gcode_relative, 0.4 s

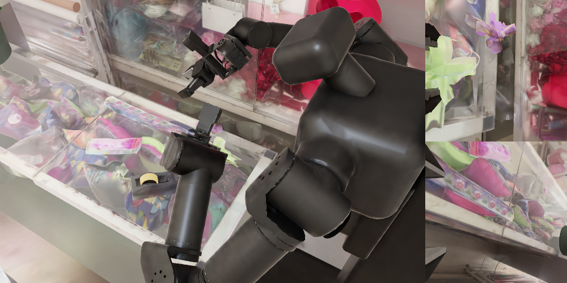R 527 -181 116, 69 28 -67, 37 -93 0, 88. L 314 -23 65, 2 -67 -74, -100 -2 0, 49. Camera -37 596 914, 33 -58 -75, -87 -50 0

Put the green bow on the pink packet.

T1 G91 G1 X0.0 Y0.0 Z0.0 A0.0 B0.0 C0.0 S88.1
T2 G91 G1 X54.4 Y14.7 Z0.9 A0.0 B0.0 C6.7 S5.9
